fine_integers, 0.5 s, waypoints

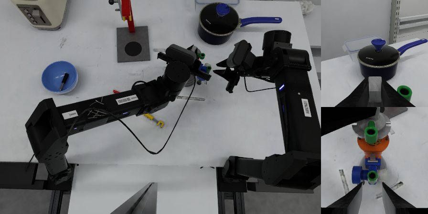R 327 -227 157, 34 63 -70, 89 -46 1, 26. L 366 -139 201, 87 -46 -19, -46 -89 1, 14. Camera -10 -33 769, 31 -1 -95, 1 -100 1
32726,-22727,15725,-21983,-13435,-9366,2578,36552,-13928,20146,21508,-5172,17642,1420

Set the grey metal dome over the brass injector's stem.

32733,-22746,15698,-21997,-13439,-9354,2579,36643,-13947,19600,21449,-5272,17846,0
